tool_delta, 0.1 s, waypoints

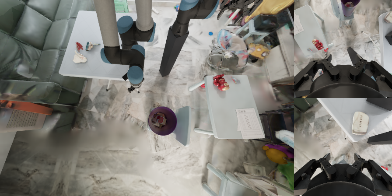R -93 659 246, -12 98 16, 72 -3 69, 85. L 427 370 515, -1 100 -2, -94 -1 33, 85. Camera 1483, -1 98 22, 100 1 0

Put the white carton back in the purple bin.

R585558512500500500501 L500500500
